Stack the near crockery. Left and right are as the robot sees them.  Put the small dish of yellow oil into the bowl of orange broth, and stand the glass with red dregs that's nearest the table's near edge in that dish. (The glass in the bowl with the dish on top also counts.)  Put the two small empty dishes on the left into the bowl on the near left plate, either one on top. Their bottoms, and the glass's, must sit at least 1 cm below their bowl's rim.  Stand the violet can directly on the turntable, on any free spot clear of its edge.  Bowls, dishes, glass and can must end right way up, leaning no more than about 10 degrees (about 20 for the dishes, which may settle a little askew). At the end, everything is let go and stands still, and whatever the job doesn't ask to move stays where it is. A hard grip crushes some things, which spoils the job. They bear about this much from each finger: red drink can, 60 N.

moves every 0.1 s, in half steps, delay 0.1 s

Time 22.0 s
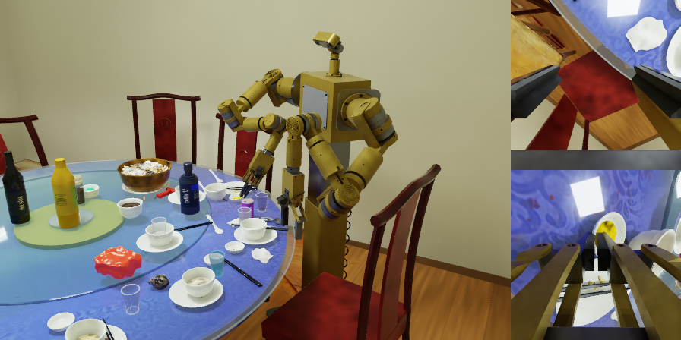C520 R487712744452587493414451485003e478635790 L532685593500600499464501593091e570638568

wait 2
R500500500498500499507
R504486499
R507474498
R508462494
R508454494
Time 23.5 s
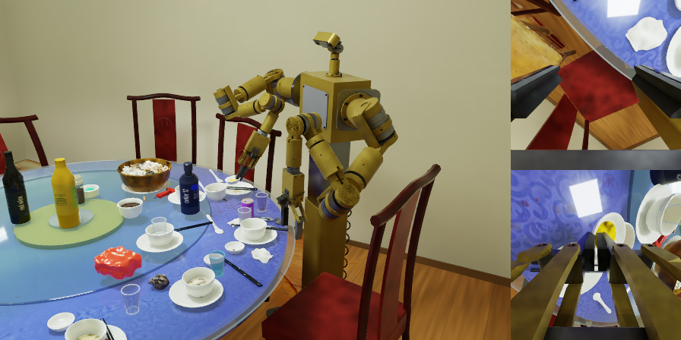C520 R482690744452588492414452485003e472620788 L532685593500600499464501593091e570638568

hold
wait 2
R475504504e481494519
R424512515e447478558
R384512528e428462589
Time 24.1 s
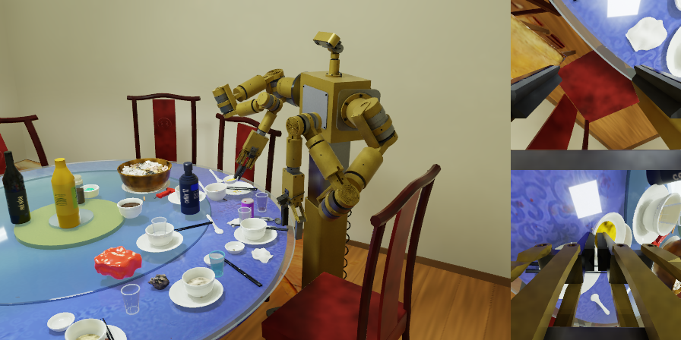C520 R478690744453588491414452485003e469618791 L532685593500600499464501593091e570638568

R393506532e442466579
R443500522e473482539
R482500508
R497500501
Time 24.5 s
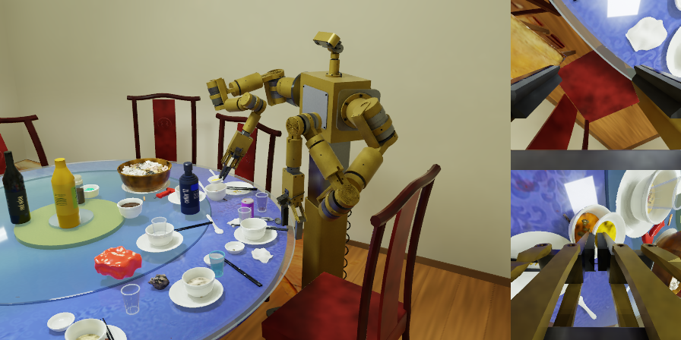C520 R462692749452587492414452486003e459613803 L532685593500600499464501593091e570638568

hold
hold
R498510499503500486500
R498522499506500472500
R490524503508504467500
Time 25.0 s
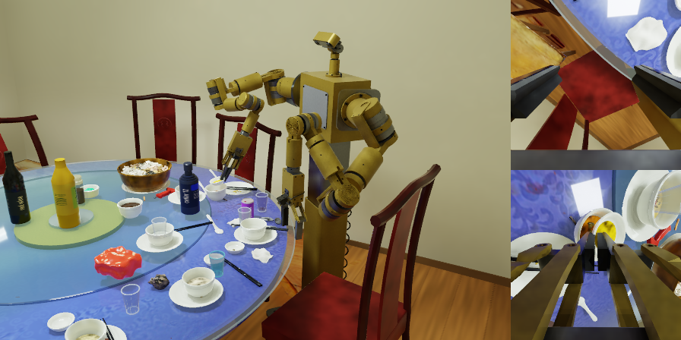C520 R463693748459591492411458483003e458613805 L532685593500600499464501593091e570638568

R490524505506504466500
R490524505505504468500
R492526506507504469500
R495526502505504474500
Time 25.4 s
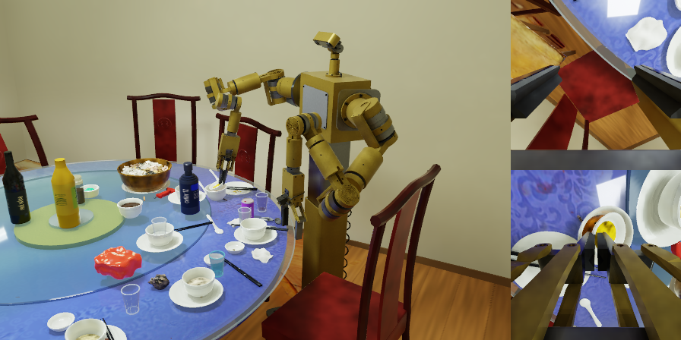C520 R462698748482598497403481482003e455614813 L532685593500600499464501593091e570638568

R497526501502502482500
R499524502501502490500
R501522503
R503518503
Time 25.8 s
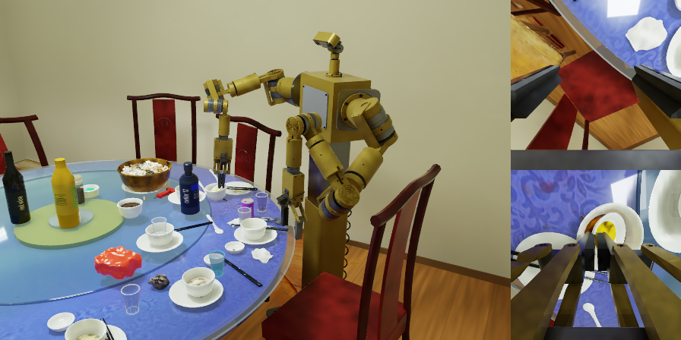C520 R461703748493600499402493483003e455616814 L532685593500600499464501593091e570638568

R504514501
R500508500500500500514
R498502499500500500507
R497500501500500500507
